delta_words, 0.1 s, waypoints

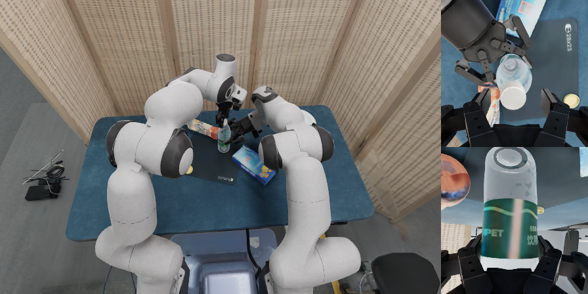R 16 1015 771, -87 42 -25, 29 3 -96, 59. L 16 890 770, -1 100 -3, -38 -3 -92, 59. Camera 1128, 0 82 57, 100 0 0

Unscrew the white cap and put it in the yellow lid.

R right 0 tipaway 0 close 40 L right 2 down 3 away 2 tipaway 2 tipright 1 open 1
